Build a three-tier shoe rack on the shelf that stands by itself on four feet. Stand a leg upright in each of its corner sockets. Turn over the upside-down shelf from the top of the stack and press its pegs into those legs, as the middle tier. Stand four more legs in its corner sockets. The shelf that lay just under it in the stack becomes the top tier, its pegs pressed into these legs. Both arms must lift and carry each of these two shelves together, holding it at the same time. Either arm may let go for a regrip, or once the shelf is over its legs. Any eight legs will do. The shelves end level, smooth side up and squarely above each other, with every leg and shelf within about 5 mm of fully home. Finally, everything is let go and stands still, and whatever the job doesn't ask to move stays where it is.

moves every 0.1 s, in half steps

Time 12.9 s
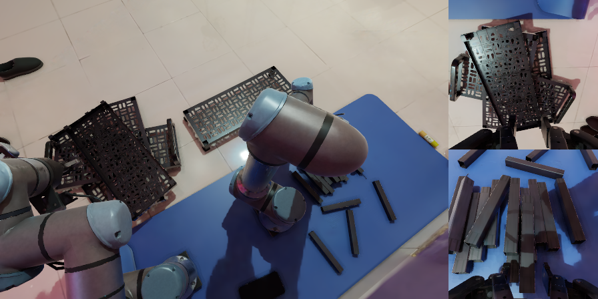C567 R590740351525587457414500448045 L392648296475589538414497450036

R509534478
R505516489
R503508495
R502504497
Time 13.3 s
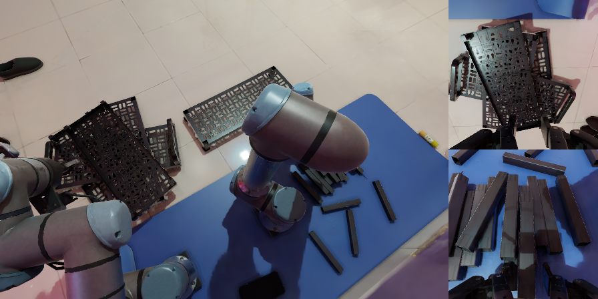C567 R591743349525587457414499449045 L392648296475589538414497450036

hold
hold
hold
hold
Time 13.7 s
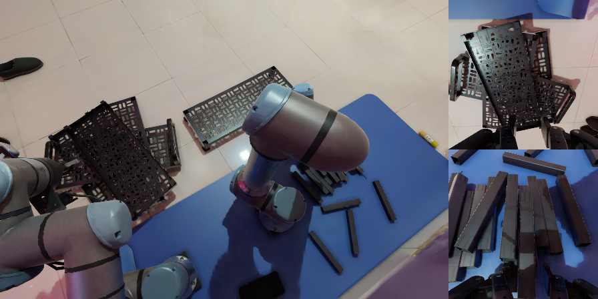C567 R591743349525587457414499449045 L392648296475589538414497450036

R500498500500500500460
R500498500500500500460
R500498500500500500460
hold
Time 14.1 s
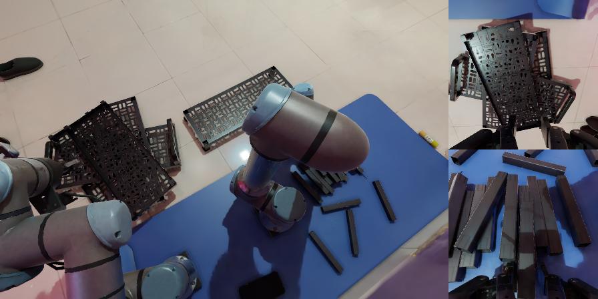C567 R591743348525587457414499449029 L392648296475589538414497450036

R499498502500500500463
R501500503500500500478
R501500503500500500478
R499500502500500500478
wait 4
R500490500
R500476500
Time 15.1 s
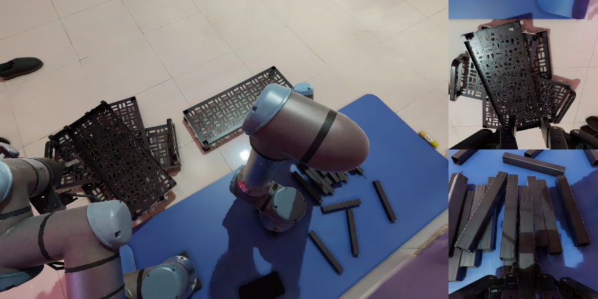C567 R591743349525587457414499449022 L392648296475589538414497450036

R500464500
R502456501
R502452501
R502450501
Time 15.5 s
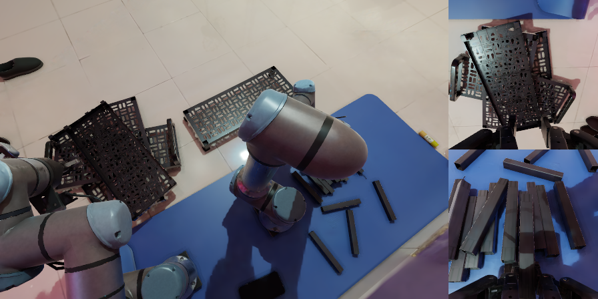C567 R591739349525587457414499449022 L392648296475589538414497450036

R500450500
R501454498
R501454498
R501454498
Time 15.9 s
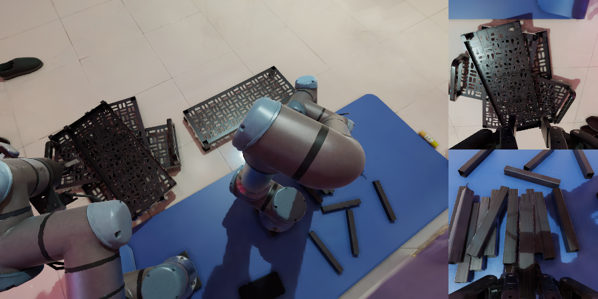C567 R591733349525587457414499449022 L392648296475589538414497450036

R502452501
R502450501
R502448501
R502448501
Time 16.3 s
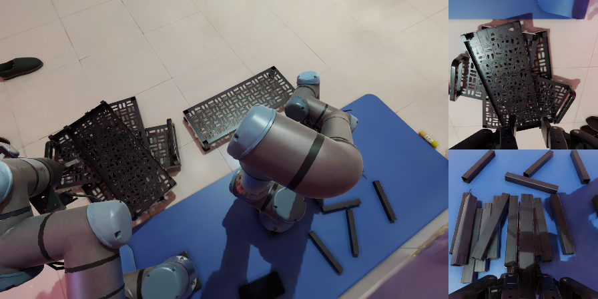C567 R591728349525587457414499449022 L392648296475589538414497450036

R500448500
R501454498
R501466498
R501478498
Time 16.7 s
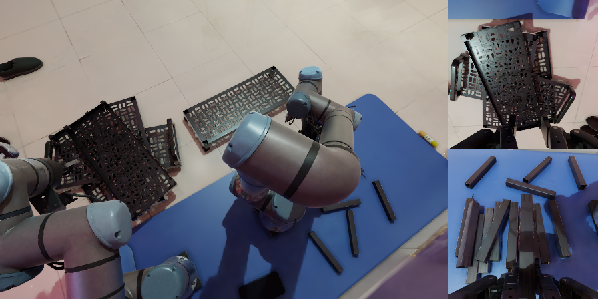C567 R591721349525587457414499449022 L392648296475589538414497450036

R502488501
R502494501
hold
hold
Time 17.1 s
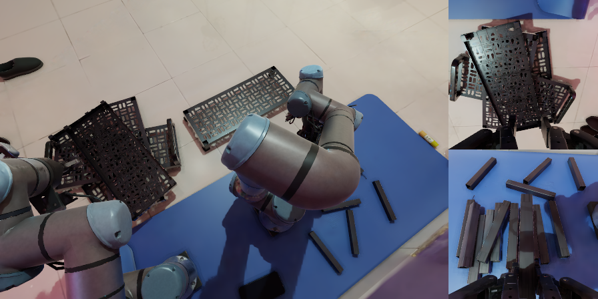C567 R591720349525587457414499449022 L392648296475589538414497450036

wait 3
R499502506501500498490
R489504526509496494490
R473504558517492487490
R449504596529488483490
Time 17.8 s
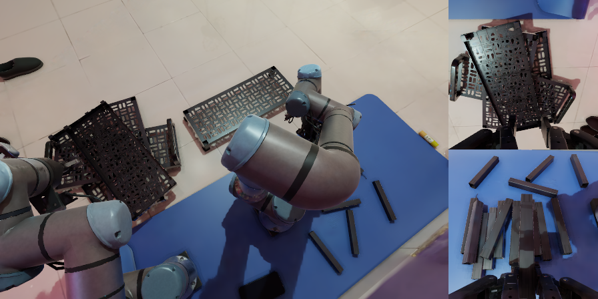C567 R590720352528588460415503448022 L392648296475589538414497450036

R422504633543484477490
R387500665555480476490
R344494688569476477490
R299484700580472482490
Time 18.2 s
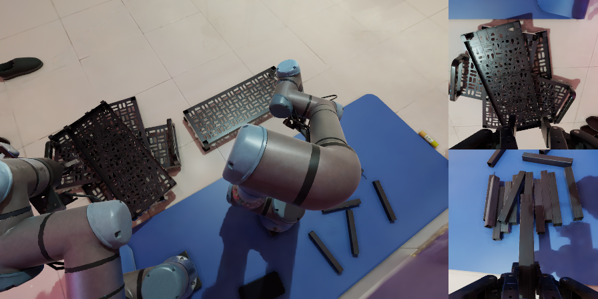C567 R579720370539590482421523444022 L392648296475589538414497450036

R331486654564476488490
R294476647569474496490
R258466634573472503490
R298472600558478506490
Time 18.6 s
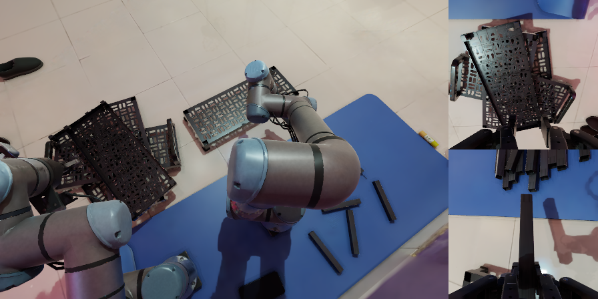C567 R555717390543589514428543446022 L392648296475589538414497450036

R257460591564476514490
R223450570568472524490
R273458549556478521490
R241448529559474530490
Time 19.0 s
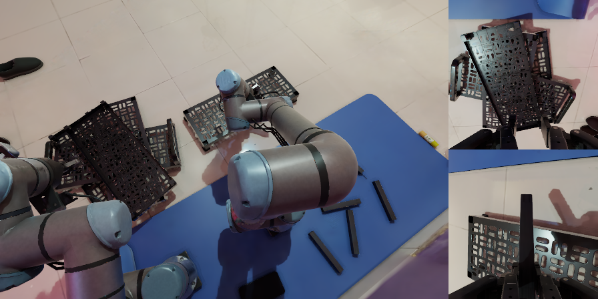C567 R529713399536585538430551450022 L392648296475589538414497450036

R227442503558472536490
R280454494545478530490
R268448475544476535490
R274446458540476537490
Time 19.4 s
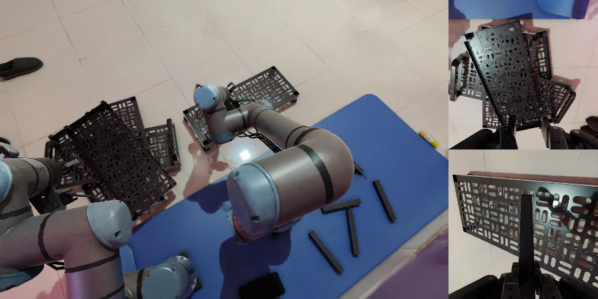C567 R497706400518577561428553455022 L392648296475589538414497450036

R280446445538474541490
R303450438532476539490
R348460445523480531490
R401474459515488521490
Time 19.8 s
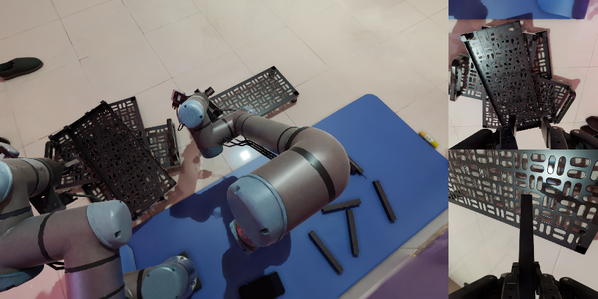C567 R474699394500569573424548455022 L392648296475589538414497450036

R442486473507492511490
R469494485503496507490
R485500490
R492502495
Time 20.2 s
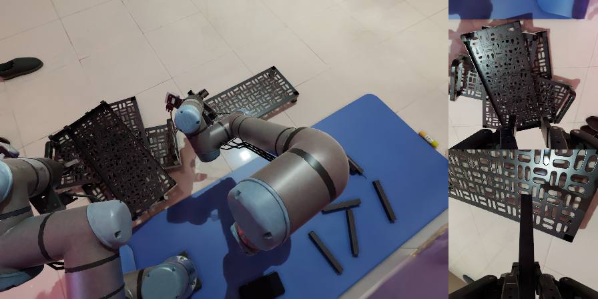C567 R469698392496567574424546455022 L392648296475589538414497450036

R495502497
R497502498
hold
hold
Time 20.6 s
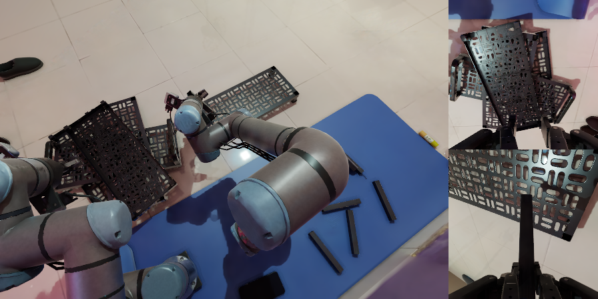C567 R468698392496567574424545454022 L392648296475589538414497450036

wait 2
R489502503500500507490
R458506511503498525490
R417508519505496553490
R381504524506492577490
R360496521506488591490
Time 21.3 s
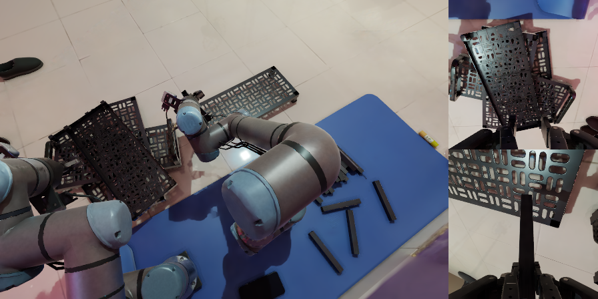C567 R459699393482564575417532454022 L392648296475589538414497450036

R362488513505484593490
R386484504504484576490
R423486502502488553490
R456490498501492532490
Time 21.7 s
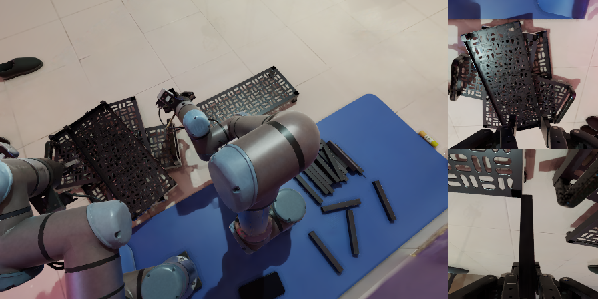C567 R446698394460554574414506449022 L392648296475589538414497450036

R478494501501496517490
R490496501502498508490
R497498501
hold
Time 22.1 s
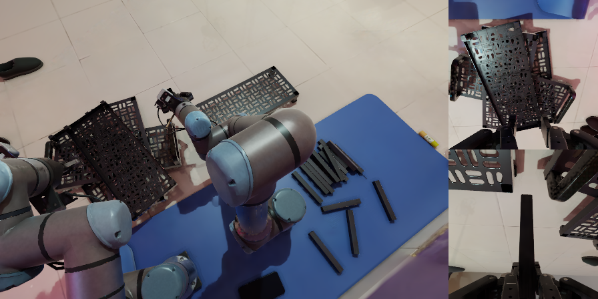C567 R443697394455550574415500448022 L392648296475589538414497450036

hold
hold
hold
hold
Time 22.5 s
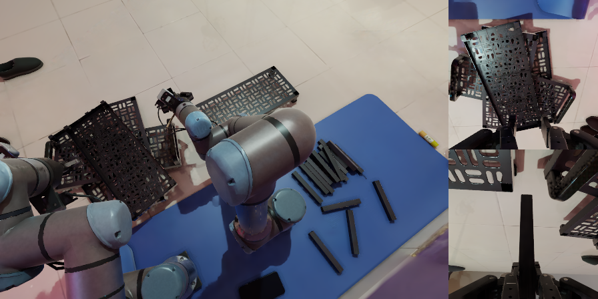C567 R443697394454550574415500448022 L392648296475589538414497450036

R500502504498502496490
R496510514496502488490
R489520526492502476490
R482528536490502463490
R478534543486502451490
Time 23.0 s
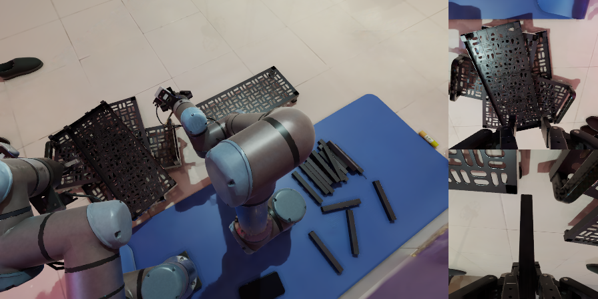C567 R442700397460555573414506449022 L392648296475589538414497450036

R478536543485500446490
R481530538484500443490
R484522530486498447490
R490514520489498458490
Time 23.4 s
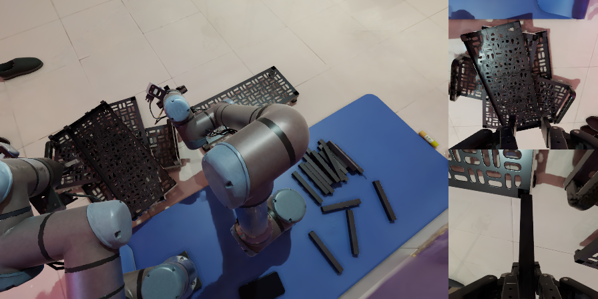C567 R440703402472566570417520448022 L392648296475589538414497450036

R493508512493498470490
R494504506495498482490
R496502502498498492490
hold
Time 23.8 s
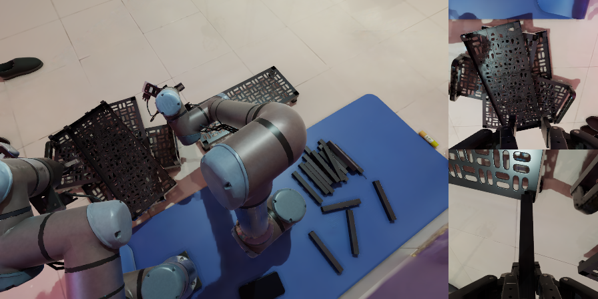C567 R440704403480571567420528447022 L392648296475589538414497450036

hold
hold
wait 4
R500504500
R499508497
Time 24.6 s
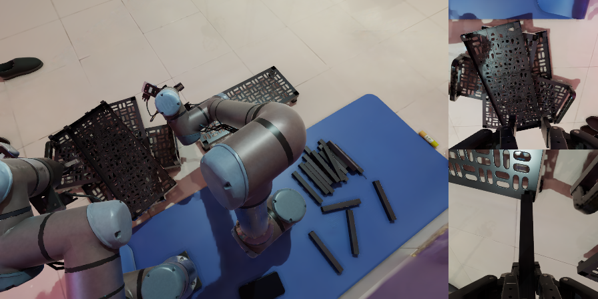C567 R439704403480571567420528446022 L392648296475589538414497450036

R499512497
R501516498
R501514498
R501512498
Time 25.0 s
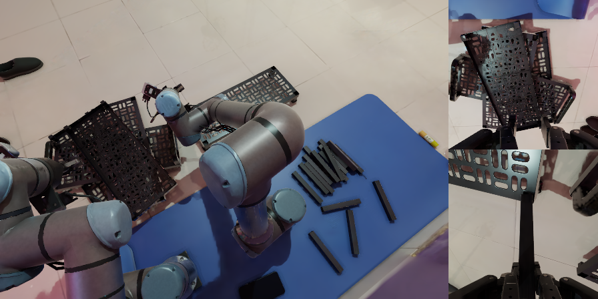C567 R439706403480571567420528446022 L392648296475589538414497450036

R500508500
R500506500
R497504501
R494502501
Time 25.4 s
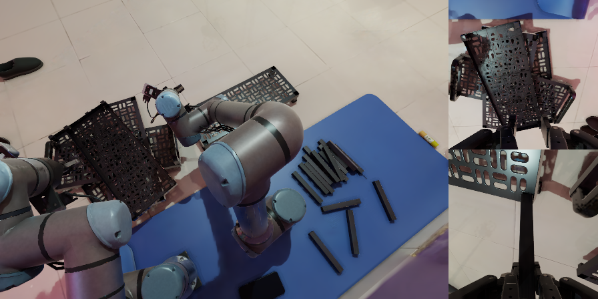C567 R439707403480571567420528446022 L392648296475589538414497450036

R497500501
R497498501502500504490
R504496500503500511490
R510494499504500517490
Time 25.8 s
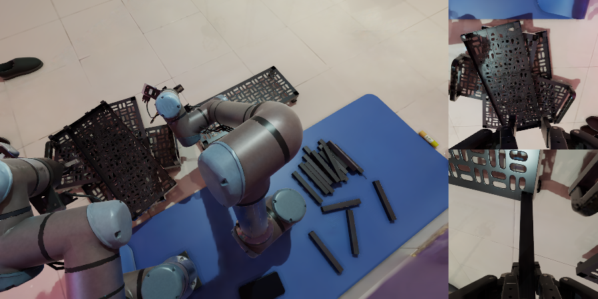C567 R439707403479571568420527446022 L392648296475589538414497450036

R518494497505502522490
R522490495506502525490
R521490497505502522490
R521490497505500522490
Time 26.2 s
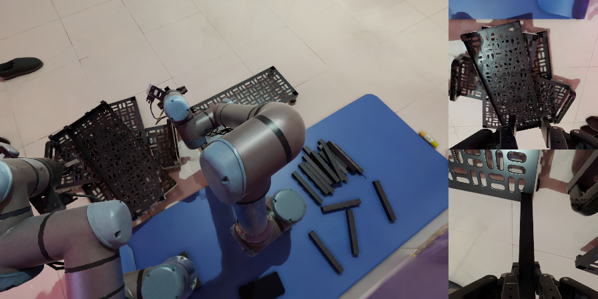C567 R441706403473567569418521447022 L392648296475589538414497450036

R521492497506500520490
R519492496506500520490
R517494496504500517490
R517494496505500515490
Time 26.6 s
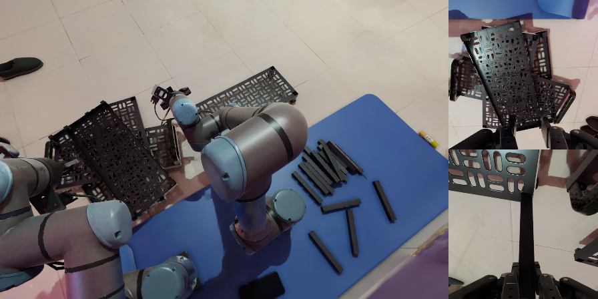C567 R443705402467563570416515448022 L392648296475589538414497450036

R515496498503500514490
R515496498503500514490
R515496498503500514490
R513496499504502512490
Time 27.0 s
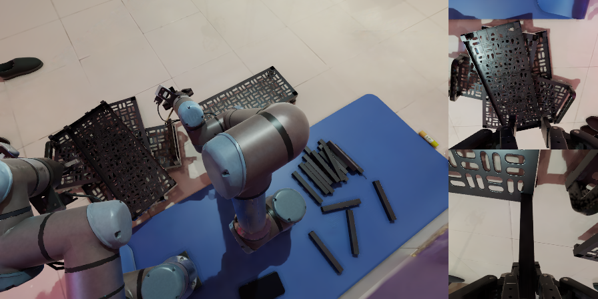C567 R444705402464560571416511448022 L392648296475589538414497450036

R510498499504502509490
R510498499502502508490
R510502499502500508490
R510502499500500507490
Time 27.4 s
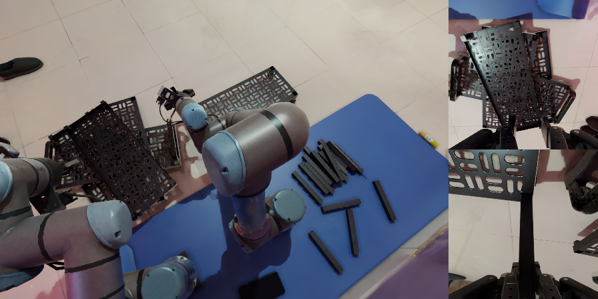C567 R445705401462558572415509448022 L392648296475589538414497450036

R510502499502500508490
R510502499502500508490
R510502499502500508490
R507502500501500506490
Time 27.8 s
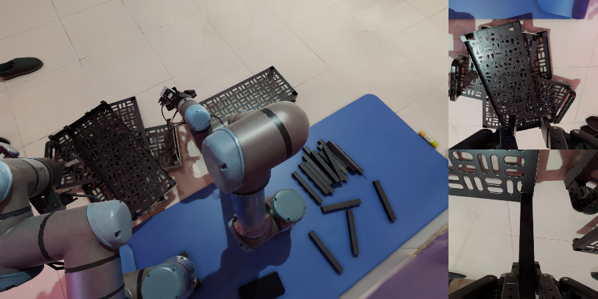C567 R446705401460556572415506448022 L392648296475589538414497450036

R507502500501500506490
R507502500
R507502500501500506490
R508504498500502507490
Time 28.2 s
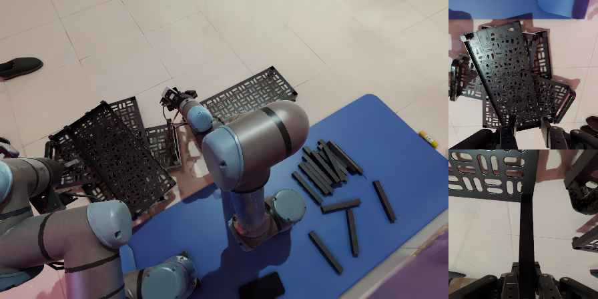C567 R447705401458555573415505448022 L392648296475589538414497450036

R510504499500502507490
R507504500501502506490
R504502500
R504502500
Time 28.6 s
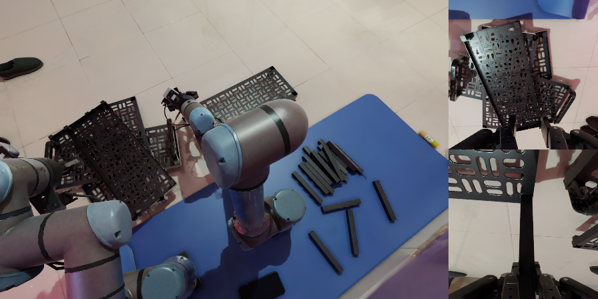C567 R448705401458553573414503448022 L392648296475589538414497450036

hold
hold
hold
hold
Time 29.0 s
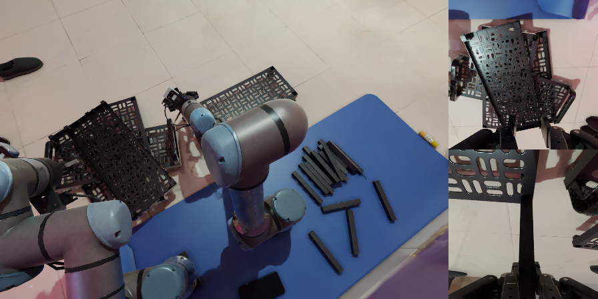C567 R448706401458553573414503448022 L392648296475589538414497450036

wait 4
R503502499501498503490
R507504497
R508504495501498506490
R509506496
R509506496501500506490
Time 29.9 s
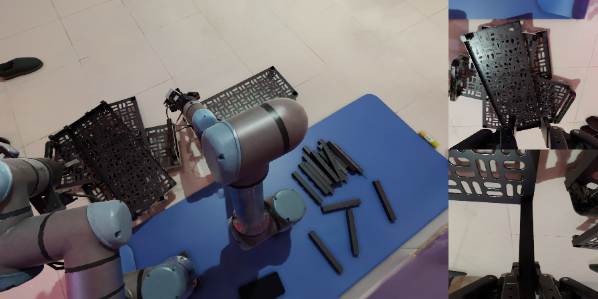C567 R449706401456552573415501448022 L392648296475589538414497450036

R509506496
R509506496
R507504497
R507504497501500503490
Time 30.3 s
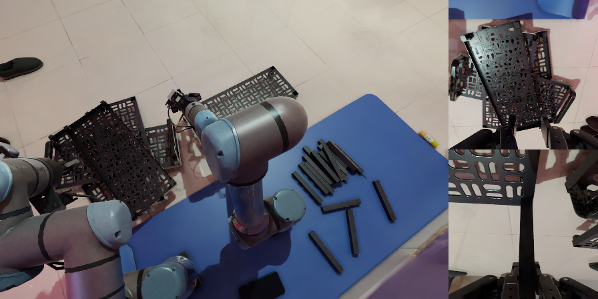C567 R450707400456551574414500448022 L392648296475589538414497450036

R506504499
R506504499
R506506499
R506506499
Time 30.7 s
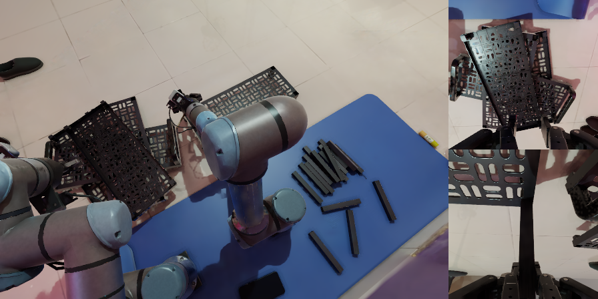C567 R451707400455551574414500448022 L392648296475589538414497450036

R504504498
R503504499
R503506499
R503506499
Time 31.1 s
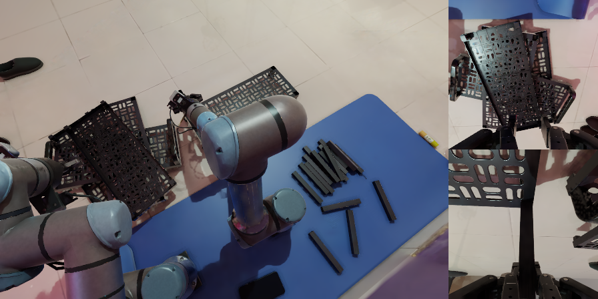C567 R451708400455551574414499448022 L392648296475589538414497450036

R503506499
R503506499
R501506498
R500506500
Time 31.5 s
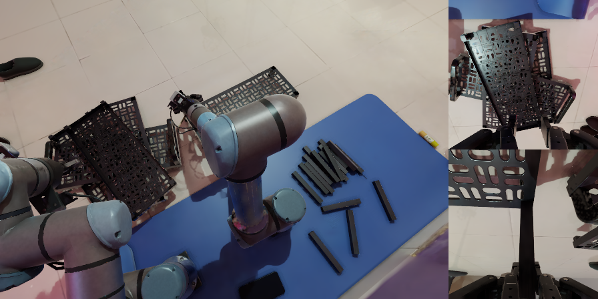C567 R451708400455551574414499448022 L392648296475589538414497450036

R500506500
hold
hold
hold
